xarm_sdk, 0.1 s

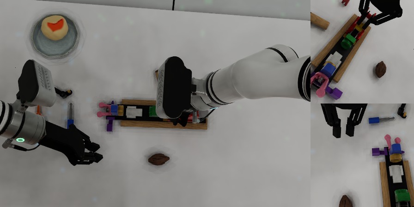R 327 0 74, -1 40 -92, 100 -1 -1, 7. L 227 148 73, -18 -64 -75, -79 -35 49, 21. Camera 159 19 910, 21 1 -98, 5 -100 0
right.set_servo_cartesian([326.6, -0.2, 74.3, -179.3, -23.5, 89.0])
right.set_gripper_position(96)
left.set_servo_cartesian([226.5, 148.4, 73.4, 146.6, -26.2, -49.8])
left.set_gripper_position(282)

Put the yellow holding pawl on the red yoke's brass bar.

right.set_servo_cartesian([326.5, 2.3, 73.9, -179.8, -16.0, 90.2])
right.set_gripper_position(13)
left.set_servo_cartesian([226.3, 148.4, 73.4, 146.7, -26.3, -49.8])
left.set_gripper_position(272)
